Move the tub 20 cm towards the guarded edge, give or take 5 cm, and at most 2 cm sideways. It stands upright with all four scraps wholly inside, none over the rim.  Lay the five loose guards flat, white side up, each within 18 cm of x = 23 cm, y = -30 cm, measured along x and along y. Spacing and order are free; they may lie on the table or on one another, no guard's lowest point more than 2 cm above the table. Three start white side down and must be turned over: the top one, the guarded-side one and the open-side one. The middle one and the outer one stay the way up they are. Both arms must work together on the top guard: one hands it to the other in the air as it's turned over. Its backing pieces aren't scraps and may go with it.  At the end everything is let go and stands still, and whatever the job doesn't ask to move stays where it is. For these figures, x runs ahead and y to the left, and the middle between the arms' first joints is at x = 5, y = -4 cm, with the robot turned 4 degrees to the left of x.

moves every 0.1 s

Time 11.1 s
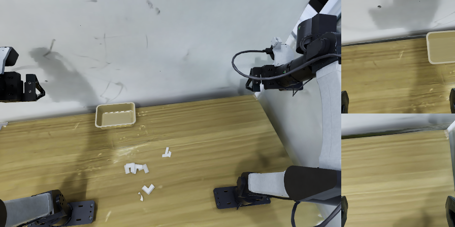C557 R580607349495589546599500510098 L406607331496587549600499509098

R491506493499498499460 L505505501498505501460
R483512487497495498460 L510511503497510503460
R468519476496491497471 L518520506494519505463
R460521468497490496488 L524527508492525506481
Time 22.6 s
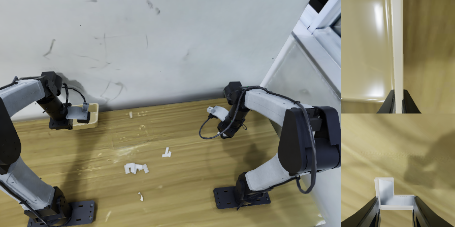C557 R570674339501600496566503575034 L409673340500600500518500402008

R526516526503489500500 L495507494
R514519515502491500500 L497506495
R505514508502493500500 L499505495
R504513500500496500500 L500505495
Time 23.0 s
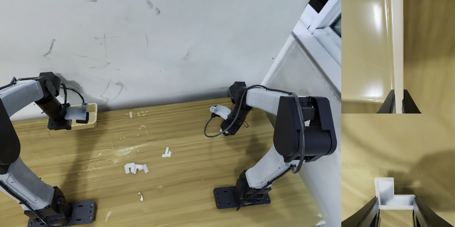C557 R574680345500600499561501579034 L408673340500600501519500402008

R504508497 L500505496
R504503497 L500504496
R503500498 L501504496
R503500499 L500504497
R503500499 L500503498
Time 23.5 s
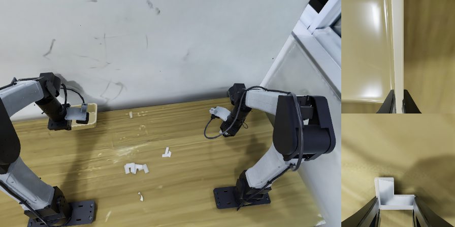C557 R574682344500600498561501579034 L408674340500600500519500402008

R503500499 L501503498
R503500499 L501502499
L501501499
hold
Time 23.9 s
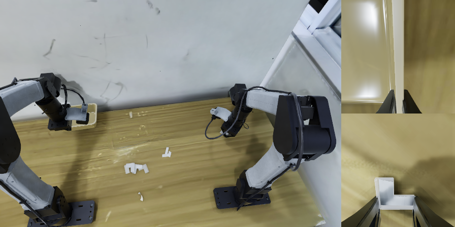C557 R575682344500600498560502580034 L408674340500600500519500402009

hold
hold
R500499500500500500522 L501500499500500499521
R500499500500500500522 L501500499500500499521
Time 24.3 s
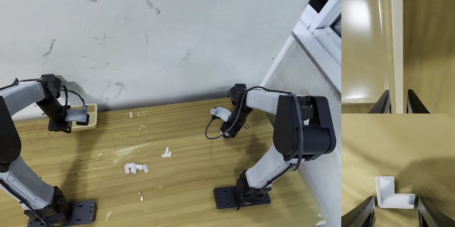C557 R575682344500600498560502580049 L407676338499600497519497402023

R500499500500500500512 L501497503501500499511
L501493507504500500500
L501493507504500500500
L501493507504500500500
L501493506503500499500
L501493506503500499500
R500488500 L501481507503500500507
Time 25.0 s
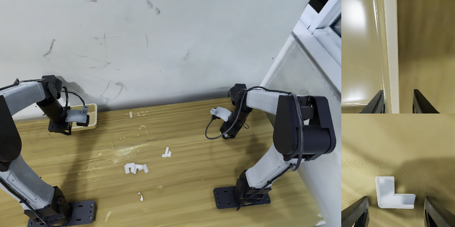C557 R575682343500600497560502580055 L407675338499600496519496402030

R500477500 L501469506503500500507
R495458504 L512458498503500500500
R491442513507500500500 L523454492504501500500
R473440510508500500500 L544470479503502500500
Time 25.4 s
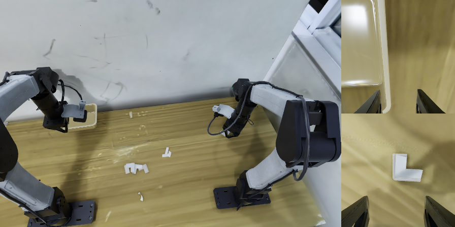C557 R574671340501600493559505580055 L411663336499600498519498402035

R455445504508500500500 L560488472503502499500
R448455499506501500500 L569504460499501499500
R451461499505504500500 L570511454497499499500
R461468500505506500500 L569512455498498499500
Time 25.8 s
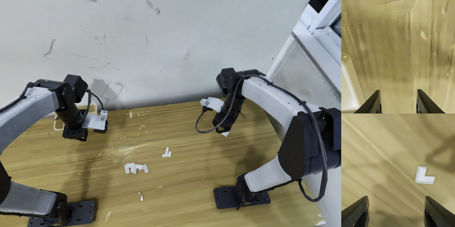C557 R559658338502600495555503583055 L434661324499600500511500401035

R467473501505506500500 L568512456499496499500
R477479502504505500500 L567513456498495500500
R483482503504504501500 L566514455498494500500
R489487504504504501500 L557519460498493500500
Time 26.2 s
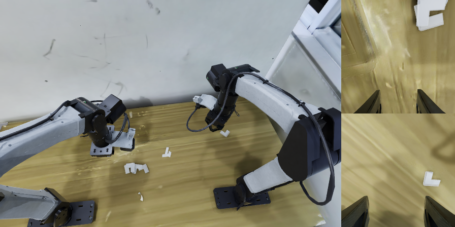C557 R553653337502600496557502582055 L457663311500600501506501400035

R492490505503503501500 L548524464498493501500
R494491505503502501500 L527532475497493502500
R494492505503501500500 L510539483496494503500
R494492504503501500500 L497534489496495504500
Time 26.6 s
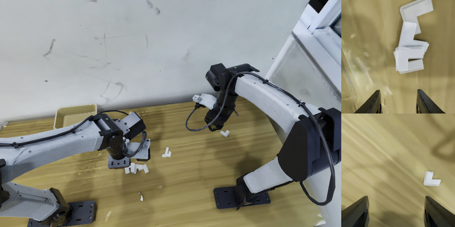C557 R552653337502600497558502581055 L468671305501600503511502401035

R495492504503501500500 L495527490496497504500
R497494504 L496518491497499504500
R499497502 L497513492497500503500
R499498501 L497511492497501503500
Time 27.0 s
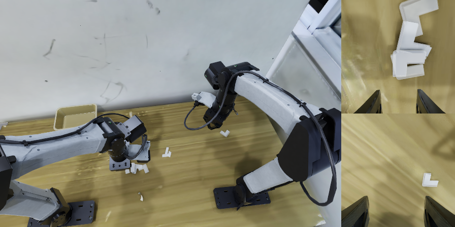C557 R551651338502600499559500581055 L468674305501600502514502401035

L497510493497501503500
L497510493497501503500
L497510493497502503500
L497508494498501502500
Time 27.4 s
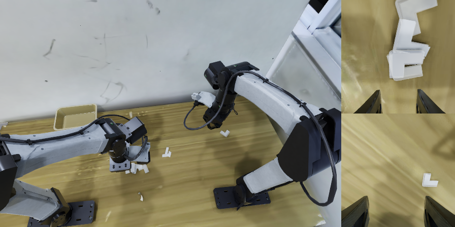C557 R551651338502600499559500580055 L467676304499600500513500401035

L498504496
L499502498
hold
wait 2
L503503500500501500500
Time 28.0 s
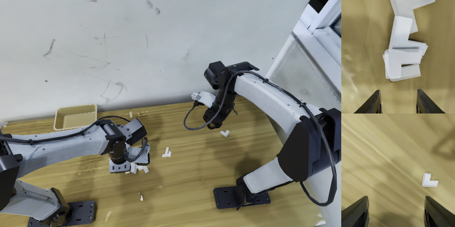C557 R551651338502600499559500581055 L467677303498600500513500401035

L505506501500502500500
L505508502
L503509502
L503508502
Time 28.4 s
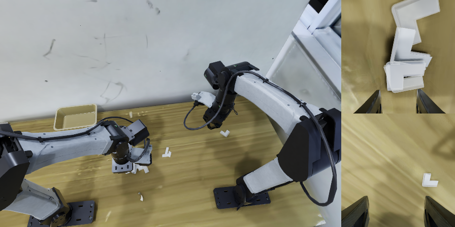C557 R551651338502600499559500581055 L469679304498600500512500401035

L502508502
L501505501
L501505501
L502506502
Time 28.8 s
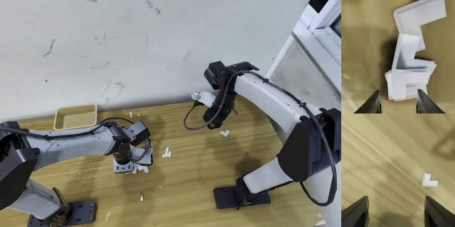C557 R551651338502600499559500581055 L469681304498600500512500401035

L500506501
L498505499
L498503499
L498503499
L498503499
L498503499
L498503498
L498503498
L498503499
L498502499
L498503498500501501495
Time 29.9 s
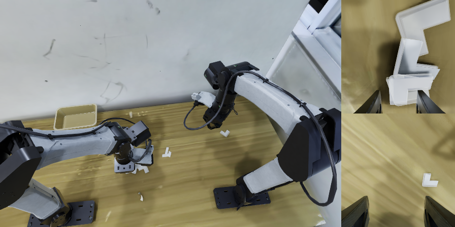C557 R551651338502600499559500581055 L470682305499600500512500401034

L498503499500501501495
L498502499500501501491
L497502500500501501491
L497502502501501501491
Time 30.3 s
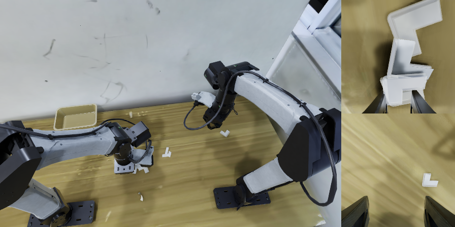C557 R551651338502600499559500581055 L470682303499600498511498401024

L497502503502501501491
L497502503502501501491
L496503502501501502491
L496503501500501502492
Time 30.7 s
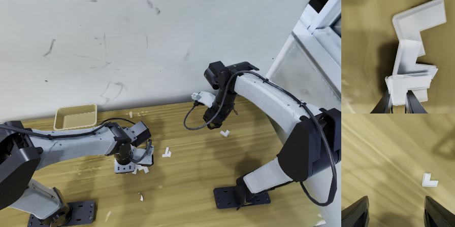C557 R551651338502600499559500581055 L470682304499600500511500401015

L496503500500501502493
L496503500500500502494
L496503500500501502495
L496503500500501502506
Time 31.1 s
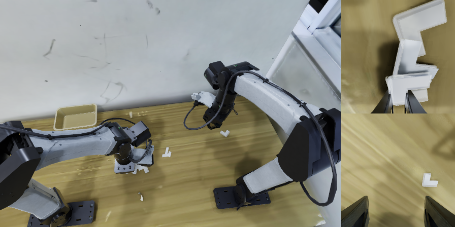C557 R551651338502600499559500581055 L470682304499600500511500401015

L496503500
L496503500
L496503500
L496503500
L497503500
L497503500
L497503500
L497503500
R493492497 L499491501
R486485494500499501500 L502479503
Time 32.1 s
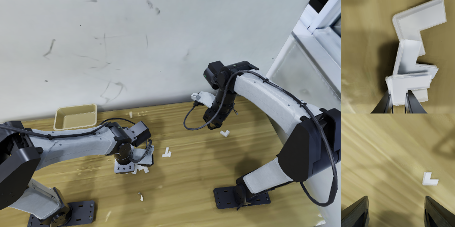C557 R550649338503600498558500581055 L469682304497600498511498401015

R479480494504497511500 L509466508501501491500
R478480495507496521500 L522455516505501477500
R476478491508493529500 L531447520506501465500
R474480487507489534500 L535443523505502459500
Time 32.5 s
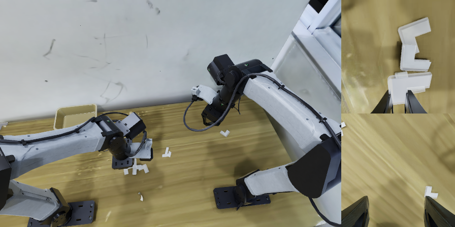C557 R543640337483598510554501584055 L474672307517599501511499401015

R474484484504486535500 L537446521503503458500
R471485484504484536500 L537447518502505457500
R469484483505483537500 L538447516502505457500
R468482482505483538500 L536446513502506456500
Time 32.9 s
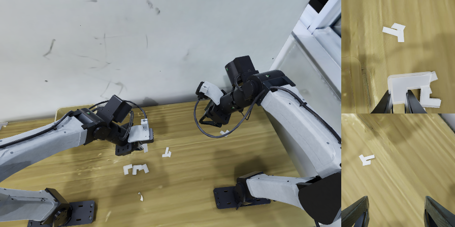C557 R536633335448584516541508591055 L486659316557582507510501401015

R469480482506483538500 L534447509500506457500
R469478482506483539500 L531447508499506457500
R470477480505482539500 L530446507498506457500
R471476479504482539500 L528447506495506459500
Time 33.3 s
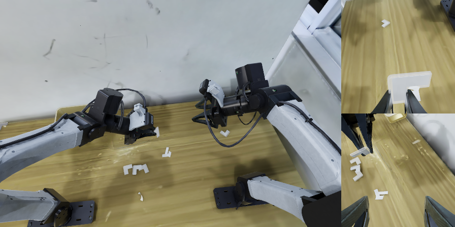C557 R527625333419556517524505597055 L498643324589545510507509401015

R472477479504482539500 L523456503492506464500
R473478477502483539500 L519467502488506469500
R475487475496483534500 L512478501485505477500
R478498473488483529500 L509485501484504484500
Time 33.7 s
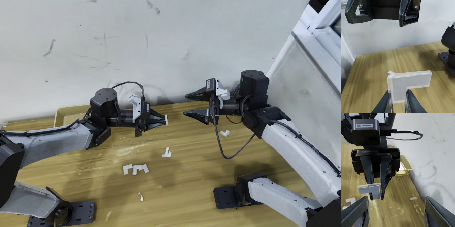C557 R518613332402514511509482598055 L506630328599510506505509401015

R480514476481485519500 L505490500486503490500
R483526482474488509500 L503492501490502493500
R486531490474493502500 L501495501492501496500
R489526495480497499500 L500497501495501498500
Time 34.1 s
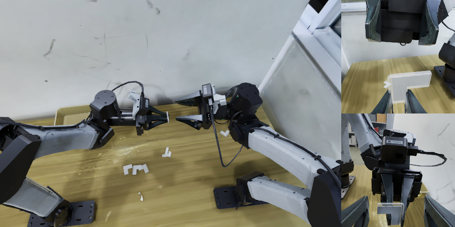C557 R512614327400500498498490600055 L507629328600502504504500400015

R494520497485499498500 L499497500496500499500
R497517500490500498500 L499496500
R500516501492501498500 L499496500
R500515500493501498500 L500495500
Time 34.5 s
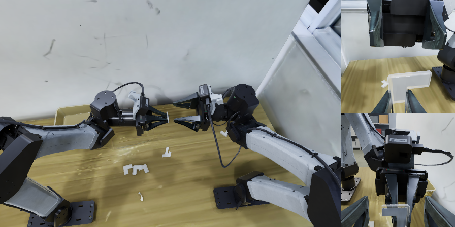C557 R511615326400500497497496600055 L507629328600502504504497400015

R500515500494501498500 L500495500
R500515500494501498500 L500495500
R500512500495500499500 L500495501
R500508500497500499500 L500495500
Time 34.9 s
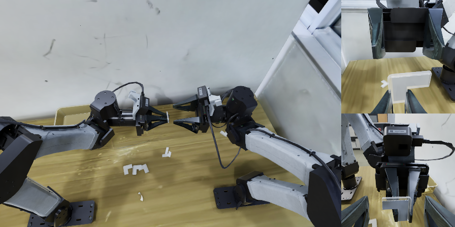C557 R511618326400501498498500600055 L507629328600502504504497400015

R500504500 L500495500
L500495500
L500496501
L500496501
L500496500
L500496500
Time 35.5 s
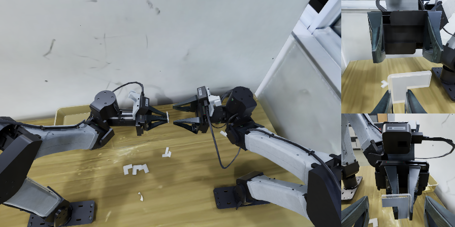C557 R511619326400501498498501600055 L507629328600502504504497400015

L500497501
L500498501
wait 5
R497500499
R493501498499500500500
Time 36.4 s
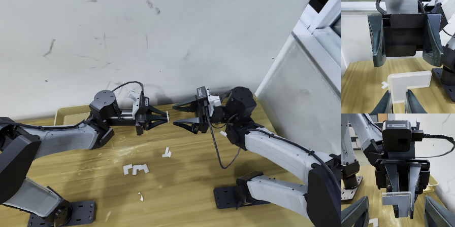C557 R510619326400501497497501600055 L507628328600502504504497400015

R491502499
R491503501
R491503502
R492502502
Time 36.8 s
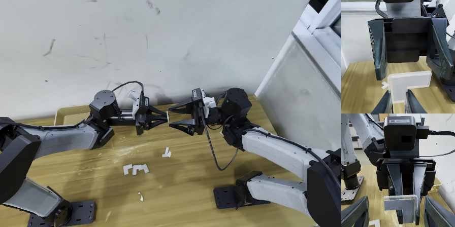C557 R507620325400502496496502600055 L507628328600501504504498400015

R493502503
R493502503
R494502502
R496500502
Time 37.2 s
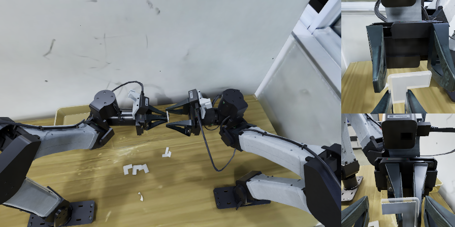C557 R505621325400502497497502600055 L507628328600501504504498400015

R499499502
R499498502
R499498501
R500498501
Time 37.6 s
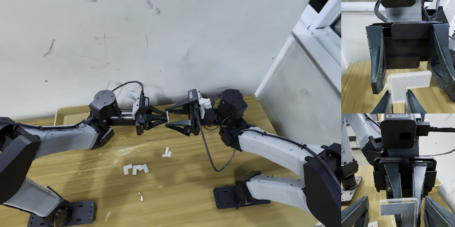C557 R505621325400502497497502600055 L507628328600501504504498400015

hold
hold
hold
hold
R500500501500500500495
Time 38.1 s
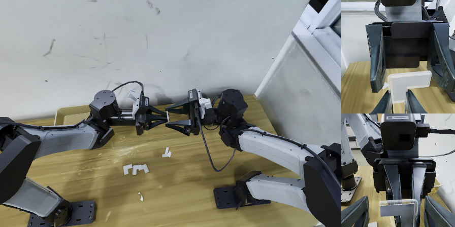C557 R505621325400502498498502600055 L507628328600501504504498400015

R500500501500500500495
R500500501500500500492
R500499500500500500492
R500500500500500500492
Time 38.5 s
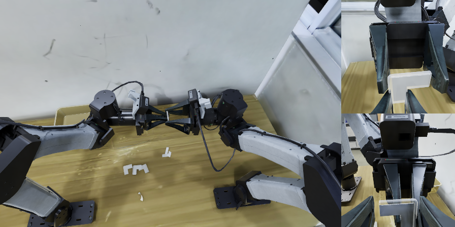C557 R505621325400502498498502600044 L507628328600501504504498400015

R500499500500500500492
R500499500500500500492
R500499500500500500492
R500499499500499500492
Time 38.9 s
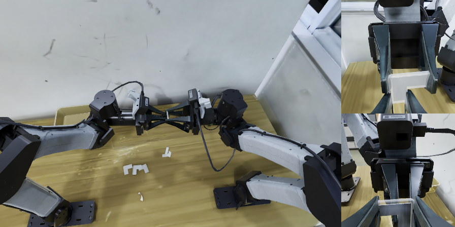C557 R505621326400502499499502600034 L507628328600501504504498400015

R500499499500499500492
R500499499500499500495
R500499499500499500495
R500499499500499500506
